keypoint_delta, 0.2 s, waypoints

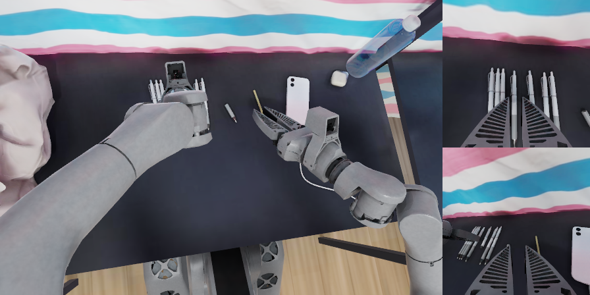R 206 689 236, -44 61 66, 90 29 33, 26. L -14 752 275, -8 91 40, 98 0 18, 21. Base. Camera 779, 14 97 20, 99 -14 0

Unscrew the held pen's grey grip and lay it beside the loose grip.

R500500500496499499504501501 L500503500506500500497500498 B500500500
